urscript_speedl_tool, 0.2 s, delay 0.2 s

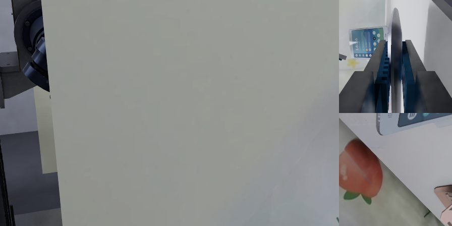R 241 530 1213, 46 86 22, -84 35 41, 92. L -219 671 1463, 61 22 -76, -14 98 17, 7. Camera 742, 0 37 93, 100 0 0

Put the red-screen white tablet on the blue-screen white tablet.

speedl(in_tool([0.000, 0.000, 0.000, 0.00, 0.00, 0.00]), a=5) # right
rq_move(1) # right
speedl(in_tool([-0.282, -0.117, 0.156, 0.13, -1.22, -0.33]), a=5) # left
rq_move(255) # left
